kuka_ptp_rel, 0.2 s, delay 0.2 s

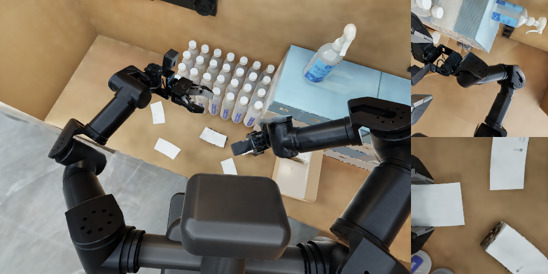R joints -96 -36 136 -122 -37 45 16, 351 -154 53, 12 8 -99, 91 38 14, 60. L joints -46 42 -48 -88 60 27 -78, 417 54 320, -36 -93 -3, -87 33 37, 72. Camera 111 37 962, 28 2 -96, 8 -100 0

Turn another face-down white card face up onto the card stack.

R: PTP_REL {A1 -3.30, A2 -1.71, A3 2.07, A4 -4.44, A5 4.95, A6 -1.22, A7 -2.82}
R: GRIP(53.8)
L: GRIP(72.9)
